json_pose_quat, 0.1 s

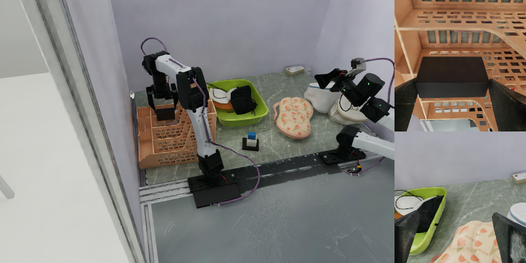R 210 -252 301, 98 10 19, 15 -96 -23, 90. L 346 439 151, 15 -5 -99, -3 -100 5, 85. Camera -667 522 923, 72 -17 -67, -23 -97 -1
{"right": {"position": [0.210, -0.252, 0.301], "rotation": [0.130, -0.633, 0.040, -0.762], "gripper": 0.090}, "left": {"position": [0.346, 0.439, 0.151], "rotation": [0.026, 0.997, -0.014, 0.077], "gripper": 0.085}}

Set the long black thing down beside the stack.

{"left": {"position": [0.346, 0.440, 0.153], "rotation": [0.022, 0.997, -0.010, 0.078], "gripper": 0.044}}
